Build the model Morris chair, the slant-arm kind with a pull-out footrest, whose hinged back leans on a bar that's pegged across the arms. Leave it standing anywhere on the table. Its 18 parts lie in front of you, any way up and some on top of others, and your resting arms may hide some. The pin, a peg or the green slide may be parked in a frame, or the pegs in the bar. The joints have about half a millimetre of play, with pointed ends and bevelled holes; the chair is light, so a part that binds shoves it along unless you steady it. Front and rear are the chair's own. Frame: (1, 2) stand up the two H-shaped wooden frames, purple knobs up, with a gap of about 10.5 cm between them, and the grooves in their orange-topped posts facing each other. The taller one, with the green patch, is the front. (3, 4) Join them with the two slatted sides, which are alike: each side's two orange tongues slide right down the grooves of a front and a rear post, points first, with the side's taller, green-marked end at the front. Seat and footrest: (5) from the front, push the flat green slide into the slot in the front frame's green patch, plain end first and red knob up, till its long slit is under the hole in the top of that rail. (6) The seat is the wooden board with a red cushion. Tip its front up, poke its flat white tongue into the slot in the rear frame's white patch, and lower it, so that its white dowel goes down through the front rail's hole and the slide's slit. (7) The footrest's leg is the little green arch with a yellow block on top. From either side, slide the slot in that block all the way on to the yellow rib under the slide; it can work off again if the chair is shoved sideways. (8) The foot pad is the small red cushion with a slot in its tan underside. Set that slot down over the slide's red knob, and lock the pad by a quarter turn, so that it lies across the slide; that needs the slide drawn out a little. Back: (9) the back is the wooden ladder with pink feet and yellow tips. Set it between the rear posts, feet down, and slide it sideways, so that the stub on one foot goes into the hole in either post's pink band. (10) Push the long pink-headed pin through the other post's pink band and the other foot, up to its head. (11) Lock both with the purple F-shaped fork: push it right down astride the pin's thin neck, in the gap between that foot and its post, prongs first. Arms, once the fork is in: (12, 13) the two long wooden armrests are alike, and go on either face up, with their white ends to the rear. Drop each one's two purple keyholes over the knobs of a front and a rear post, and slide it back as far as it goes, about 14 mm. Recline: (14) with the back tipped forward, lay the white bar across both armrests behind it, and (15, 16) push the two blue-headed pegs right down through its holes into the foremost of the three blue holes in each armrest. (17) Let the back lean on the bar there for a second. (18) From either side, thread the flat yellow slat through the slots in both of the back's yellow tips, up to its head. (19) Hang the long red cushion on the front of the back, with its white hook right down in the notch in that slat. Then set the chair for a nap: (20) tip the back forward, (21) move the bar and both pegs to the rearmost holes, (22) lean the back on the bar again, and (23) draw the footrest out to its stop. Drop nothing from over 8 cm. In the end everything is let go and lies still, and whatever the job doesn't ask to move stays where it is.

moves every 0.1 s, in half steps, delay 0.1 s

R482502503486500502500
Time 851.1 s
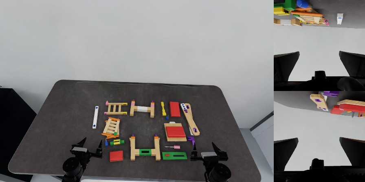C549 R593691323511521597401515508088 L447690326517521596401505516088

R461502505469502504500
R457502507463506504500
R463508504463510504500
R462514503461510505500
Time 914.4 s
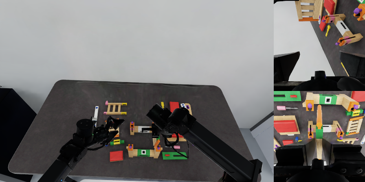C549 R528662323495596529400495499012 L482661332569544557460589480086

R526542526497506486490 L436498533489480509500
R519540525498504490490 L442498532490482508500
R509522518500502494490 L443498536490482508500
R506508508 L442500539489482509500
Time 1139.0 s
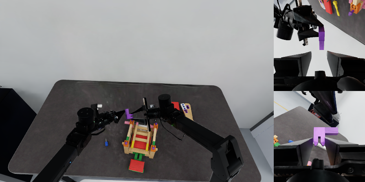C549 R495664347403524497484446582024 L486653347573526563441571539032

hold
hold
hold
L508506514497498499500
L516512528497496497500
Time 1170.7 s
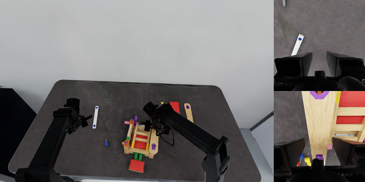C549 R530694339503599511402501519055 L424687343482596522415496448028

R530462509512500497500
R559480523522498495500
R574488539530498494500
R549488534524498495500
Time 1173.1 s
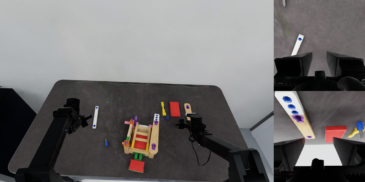C549 R587709366510566575401501512059 L424687343482596522415496448028

R525504529521494498500
R523508525519494499500
R524512521516496498500
R518506518514498498500
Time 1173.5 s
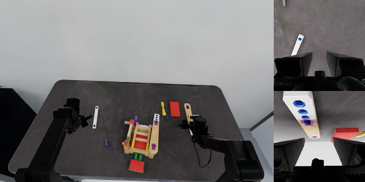C549 R593714370509558581401501510059 L424687343482596522415496448028

R513500516513498499500
R512498513510498498500
R509500511510498498500
R509500511510498498500
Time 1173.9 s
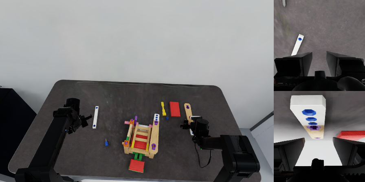C549 R595716372509554583401502510059 L424687343482596522415496448028

R508500510508498499500
R509498511508498499500
R506496508508498499500
R502494506506498500500
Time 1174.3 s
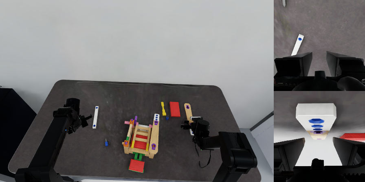C549 R597718373509552585400502510059 L424687343482596522415496448028

R500490504
R500492504
R502492504
R502492504
R500492504
R499492503
R499492503
R499492503
R500492504
R500492504
R500492504
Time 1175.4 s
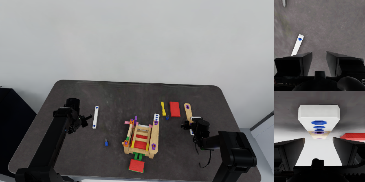C549 R597718373509551585400502509059 L424687343482596522415496448028

R499494503
R499494503
R499494503
R499494503
R499494503
R499496503
R499496503
R499496503
R499496503
R499496503
R501496502
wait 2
R501504517
R499510535
R501516534
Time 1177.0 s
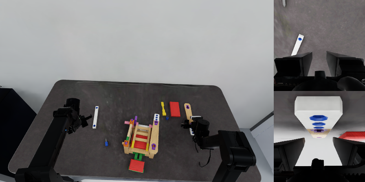C549 R597717376509550586400502509059 L424687343482596522415496448028

R502516525
R502510514
R502506506
R500504500500500500460
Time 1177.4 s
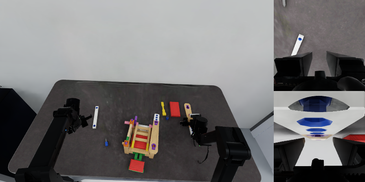C549 R597720380508550586400502509059 L424687343482596522415496448028

R501502497500500500460
R502502499500500500460
R501504497500500500462
R501504497500500500462
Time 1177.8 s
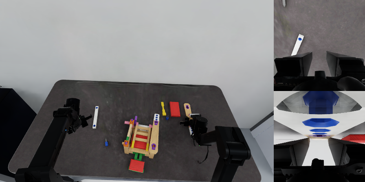C549 R597719380508549587400502509038 L424687343482596522415496448028

R501504497500500500462
R495476493498496501490
R491450489497494499490
R476438478499482498490
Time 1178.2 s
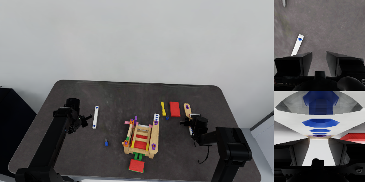C549 R597717379507550586400502507038 L424687343482596522415496448028

R462448466499472498490
R460468465497472499490
R459470463497472497490 L522492491501514502500
R453464459498468496490 L546484481501528502500
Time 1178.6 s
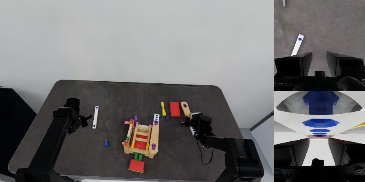C549 R590707374494549587400503492038 L425686342482596523414496449028

R459470467499472498490 L542486481501526502500
R456472466498470496490 L544488480501528502500
R453472459498468496490 L551486477501532502500
R459474467499472498490 L544486480500528500500
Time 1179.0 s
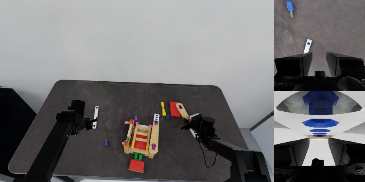C549 R583700367479550584404504474038 L433683339485595527407496464028

R458476465499472498490 L544488480498528501500
R451472460498468496490 L553486476498532501500
R459474467499472498490 L544488480500526500500
R457476464499470498490 L544486480502528499500
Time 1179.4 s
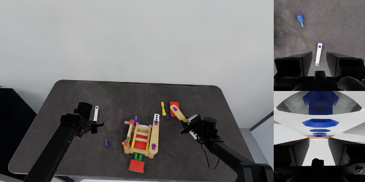C549 R574695360465550579410506457038 L443680335490595530402496483028

R452470457499466498490 L554482478503534501500
R459472467501472497490 L542488481501526502500
R458474465501472497490 L542486481501526502500
R452472457499466498490 L554480478503532501500
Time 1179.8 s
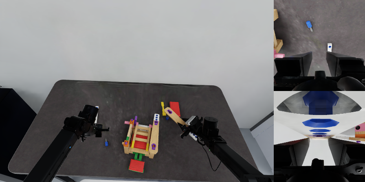C549 R567690353452551572419507441038 L451678331495595532400495500028

R460474465500472500490 L543482483502526499500
R457476464499470498490 L543484483500528500500
R450474456498466496490 L554480478503534501500
R460476465500472500490 L543484483502526499500
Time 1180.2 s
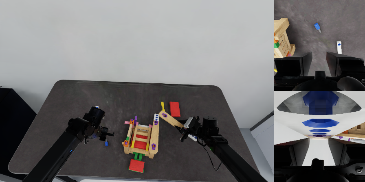C549 R559686346441552562432508427038 L461675327501594533402494519028

R460478460500470500490 L543484483502526499500
R453476454499466498490 L554480478503534501500
R461478462500472500490 L543484483503526501500
R457480459500472500490 L543486483503526501500
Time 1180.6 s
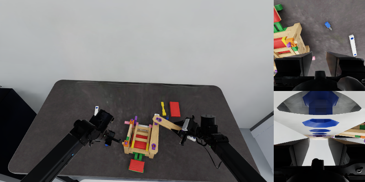C549 R552682339431552550447509416038 L470672323507594534407494537028

R452476452499466498490 L554482478503532501500
R461476464500472500490 L541486483502526499500
R460480460498470501490 L543486483502526499528
R452480452497466499490 L555484475503534501528
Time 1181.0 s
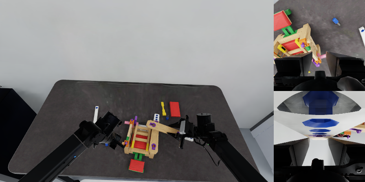C549 R544678333424553537462511408038 L478670320512593533415492552034

R463482461498474501490 L543488483502526499515
R461482458498472501490 L543488483500526500505
R454482452498466496490 L556486477503534501500
R464484461497472499490 L542488481502526499500
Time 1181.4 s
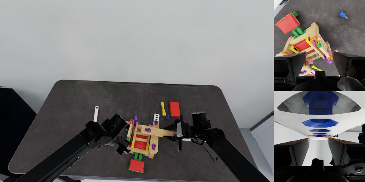C549 R537675326420555523480511403038 L487668316517593532426491567057

R464486459498472501490 L542490481502528499500
R454484452497466499490 L556486477502534499500
R464484461498472501490 L544490482502526499500
R469488461496476502490 L540492481502524499500
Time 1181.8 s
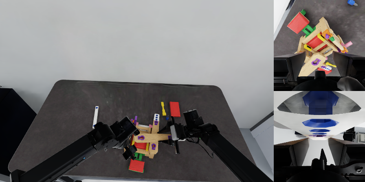C549 R529673318418556507499512401038 L496666311522593529440490579058

R467490462497476499490 L543492483502526499500
R464488461497474499490 L544494482502528499500
R480490472496482502490 L528494489502518499500
R484494476496486502490 L524496490501514497500
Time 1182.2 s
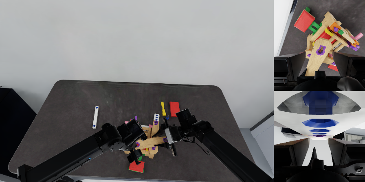C549 R524672313418557495514512402038 L503666308525593526453488587058

R481496475496486502490 L527498491501514497500
R482496477496486502490 L529498490501514497500
R486494477496486502490 L524496490501514497500
R488494481496488502490 L520496492499512498500
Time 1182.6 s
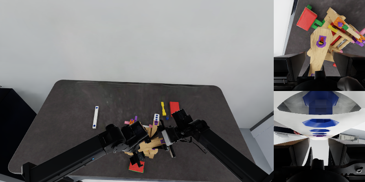C549 R521672310419558489522512403038 L507666306527593525459487591058

R487494479496490502490 L520498492499510498500
R488494481496490502490 L520498492499510498500
R488494481496490502490 L520498492501510497500
R492496486494492502490 L515496494500508496500
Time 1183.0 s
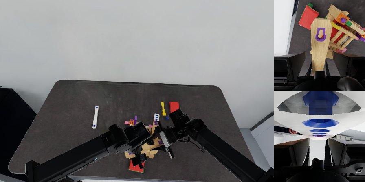C549 R519672308420558484527512405038 L509667305528593524465487593058

R497496488494496502490 L509496496
R501494491 L506496498
R501492491 L506498498
R501492491 L506498498
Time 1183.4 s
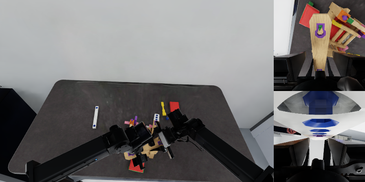C549 R518672307421559483529511405038 L510666305529593523467487593058

R499494492 L506498498
R499492492 L504498498
R499492492 L504498498
R499492492 L504498498
R499492492 L506498498
R499492492 L506498498
R500492494 L504498498
R499492492 L504498498
R500494494
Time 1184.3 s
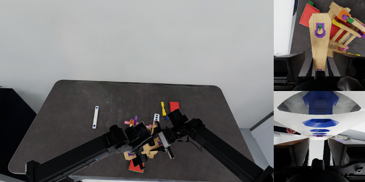C549 R518672307421558482529511405038 L511666305529593523467487593058

R500496494
R500496494
R500496494
R500496494
R500496494
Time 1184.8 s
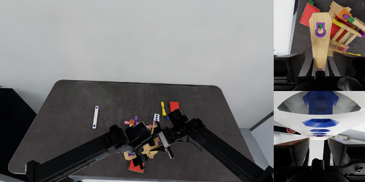C549 R518672307421558482530511405038 L511666305530593523467488594058

R500496496
hold
hold
hold
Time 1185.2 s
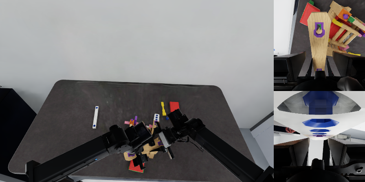C549 R518671306420557481530510405038 L511666305530593523467488594058

hold
L503518503497500499500
L507534506495502498500
L507542508
L509538507
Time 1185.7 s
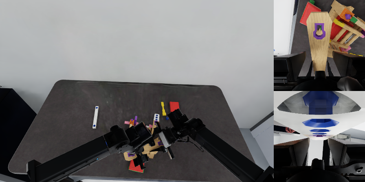C549 R518671306420557481530510405038 L512670305531593521468490594058

L506522504
L503510503
L500504500501500502460
L498504501501500502460
